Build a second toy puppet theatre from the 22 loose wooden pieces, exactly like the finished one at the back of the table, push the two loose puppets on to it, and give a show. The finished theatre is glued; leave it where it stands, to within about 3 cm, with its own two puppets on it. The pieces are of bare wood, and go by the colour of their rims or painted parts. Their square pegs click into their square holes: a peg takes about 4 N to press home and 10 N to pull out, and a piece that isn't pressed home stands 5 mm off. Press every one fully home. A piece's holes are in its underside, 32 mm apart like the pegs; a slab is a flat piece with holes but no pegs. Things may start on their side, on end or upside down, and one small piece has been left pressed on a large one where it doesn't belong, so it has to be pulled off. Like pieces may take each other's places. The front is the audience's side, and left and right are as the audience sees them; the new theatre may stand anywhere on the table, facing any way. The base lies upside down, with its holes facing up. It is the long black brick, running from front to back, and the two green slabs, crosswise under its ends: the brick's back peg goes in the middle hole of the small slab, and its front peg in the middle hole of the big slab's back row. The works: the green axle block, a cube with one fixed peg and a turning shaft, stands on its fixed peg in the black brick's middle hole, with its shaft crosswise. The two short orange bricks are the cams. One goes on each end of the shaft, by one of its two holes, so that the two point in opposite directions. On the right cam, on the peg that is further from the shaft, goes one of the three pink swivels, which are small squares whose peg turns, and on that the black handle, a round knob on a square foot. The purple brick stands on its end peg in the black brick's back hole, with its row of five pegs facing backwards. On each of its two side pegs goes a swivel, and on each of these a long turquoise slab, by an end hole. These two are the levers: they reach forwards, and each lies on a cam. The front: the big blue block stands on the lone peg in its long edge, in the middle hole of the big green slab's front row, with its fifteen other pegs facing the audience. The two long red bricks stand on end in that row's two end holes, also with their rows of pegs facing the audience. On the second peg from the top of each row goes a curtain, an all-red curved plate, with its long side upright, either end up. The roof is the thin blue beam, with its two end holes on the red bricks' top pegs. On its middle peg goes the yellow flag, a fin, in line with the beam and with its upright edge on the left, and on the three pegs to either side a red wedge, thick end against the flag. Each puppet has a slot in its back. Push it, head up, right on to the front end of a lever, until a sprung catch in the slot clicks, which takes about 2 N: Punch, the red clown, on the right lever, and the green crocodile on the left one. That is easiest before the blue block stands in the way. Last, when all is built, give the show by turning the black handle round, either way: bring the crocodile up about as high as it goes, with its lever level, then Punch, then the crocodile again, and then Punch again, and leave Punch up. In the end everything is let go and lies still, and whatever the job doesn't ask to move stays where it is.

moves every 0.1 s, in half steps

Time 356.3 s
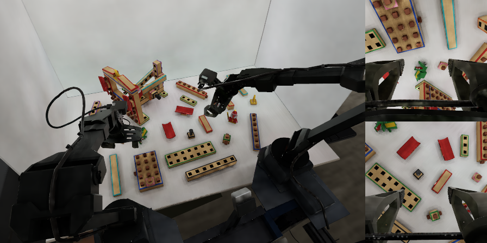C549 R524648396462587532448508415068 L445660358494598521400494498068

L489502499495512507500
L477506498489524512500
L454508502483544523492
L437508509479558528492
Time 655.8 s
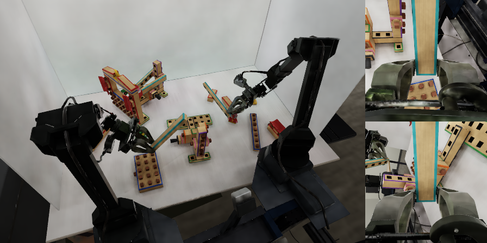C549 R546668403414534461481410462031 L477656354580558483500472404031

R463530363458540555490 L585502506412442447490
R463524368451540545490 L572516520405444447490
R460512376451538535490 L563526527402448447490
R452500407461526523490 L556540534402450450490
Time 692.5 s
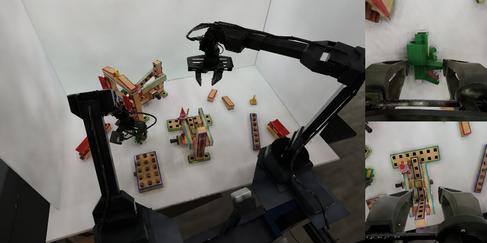C549 R521627406497598519400497499037 L451701399530595504586474457050

L500500503500500500460
L498500501500500500460
L498500501500500500460
R496500498 L502478499497500500490
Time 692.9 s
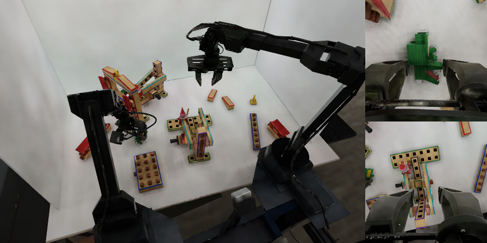C549 R521627406497598519400497499037 L451701399530595504586474457050

R493500498500498503500 L503456495496500498490
R474506494501490504500 L499430493496492495490
R451514486504482507500 L497410497499484493490
R421530473505468509500 L507424486490458477490
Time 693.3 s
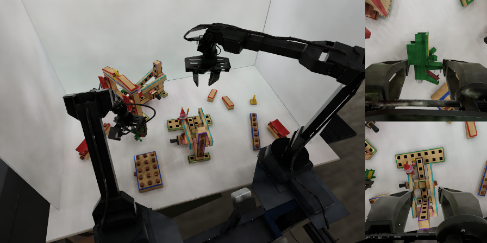C549 R517628406492597521400493494037 L452692397535594502587468463050

R395544461506458510500 L515448471483436462490
R374558455509452511500 L526468469474414446490
R363566451510448512500 L534476476469402437490
R356566452514448517500 L533470493467400428490
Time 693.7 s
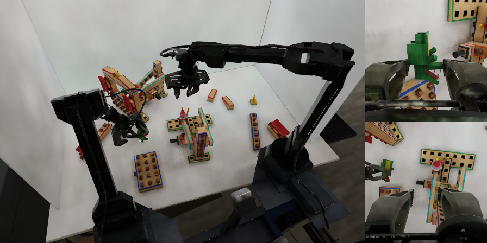C549 R495638399479595522407488466037 L457687393560579512578439514050

R353560455515450521500 L529466506468400422490
R359558450518450524500 L522458513465404417490
R365556442521450527500 L516450513463410411490
R390560449518458521500 L508448503462416406490
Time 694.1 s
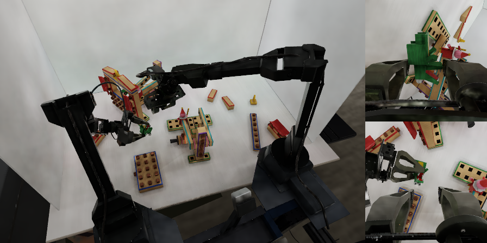C549 R472648391460588524423481439037 L460679396579549538519422559050

R414566458513466515500 L503448495462420404490
R453566485507482505500 L495460485464430412490
R477556504502494499500 L489468481468438422490
R491532505 L491484481474454443490
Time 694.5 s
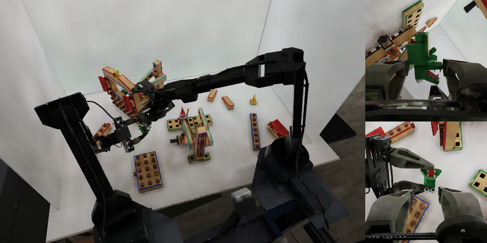C549 R464660388456587523430482431037 L459672394575520563458441569050

R494510500 L491496481479466460490
R494498502 L497500487487480479490
R496496501 L498502491494490490490
R496494501 L500502494495496494490
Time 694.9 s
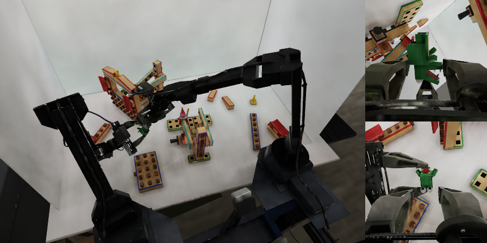C549 R464661388456587522430482431037 L458672393570515570444451567050

R496494501 L500500494496498495490
R496494501 L499502493
R497496500 L500502494
L499500496
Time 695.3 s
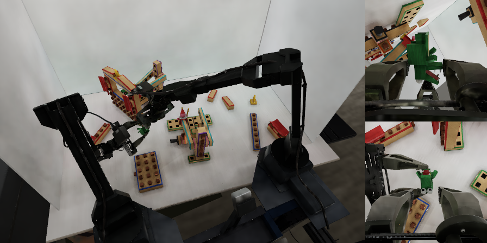C549 R463661388455587523430482431037 L458672392570516570443452567050

hold
hold
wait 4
R491508505503498497500
R485520510506494495500
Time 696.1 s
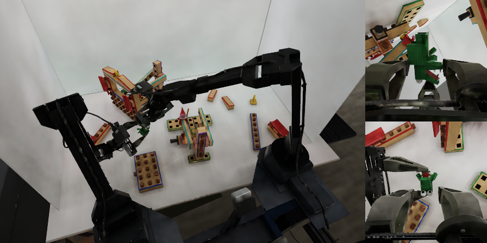C549 R462661389455586523431483430037 L458672392569515570443453567050

R482540513503494495500
R481552514502496496500
R482550513
R488548513499502496500
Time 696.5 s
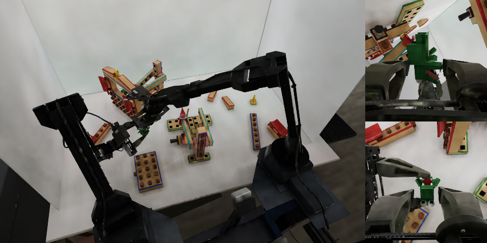C549 R459667390456586524432485428037 L458672392569515570443453567050

R494532511
R500518506
R503508503
R504506505
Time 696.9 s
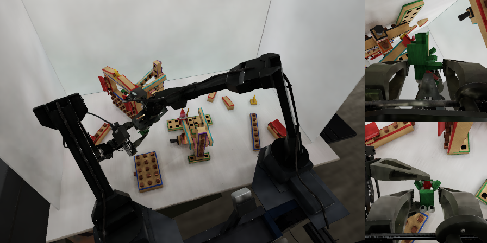C549 R457670391456587524432485428037 L458672392569515570443453567050

R504506505
R505508503
R504506502
R503504500
hold
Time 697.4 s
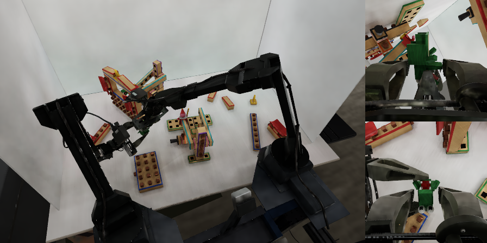C549 R458671392457587524431486429037 L458672392569515570443453567050

hold
hold
R502502499500500500463
R500500500500500500463
R500500500500498500478
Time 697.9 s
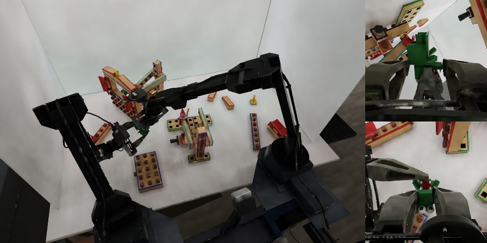C549 R458671392457587523431485429019 L458672392569515570443453567050

R500500500500500500482
R500500500500500500482
R501502502502500499482
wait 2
L500500500501500502514
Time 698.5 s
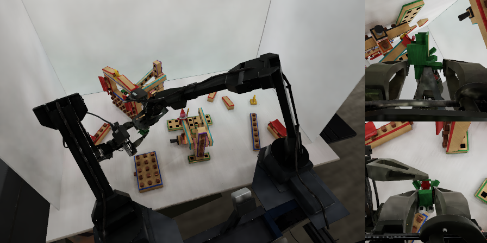C549 R458671392457587524431486429019 L458672392569515570442453567050

L500500500501500502514
L500500500500500500512
hold
hold
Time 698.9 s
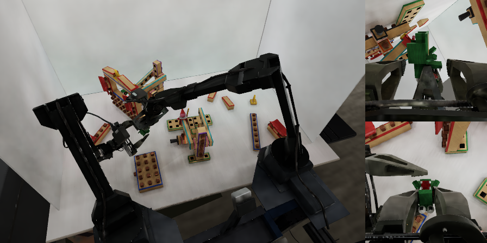C549 R458671392458587524431487428019 L458672392570515570443453567063

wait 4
R502500499 L474496482500498500500
R503500503 L452490465502496499500
R517496525499506496490 L441484450504500502500
R532492549498512491490 L448480442507506508500
